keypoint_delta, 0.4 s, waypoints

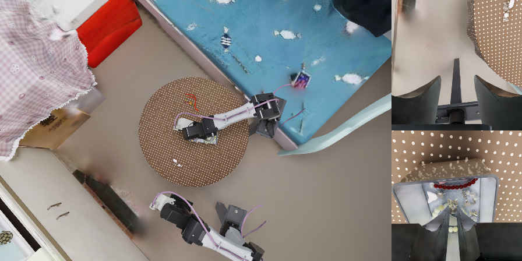R 15 1358 155, -31 95 6, 21 1 98, 10. L -80 1183 -185, -40 89 23, 48 -1 88, 49. Camera 1405, -1 99 12, 100 1 0

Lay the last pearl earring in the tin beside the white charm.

R500525498505501505502501495 L500500500502499504498500496
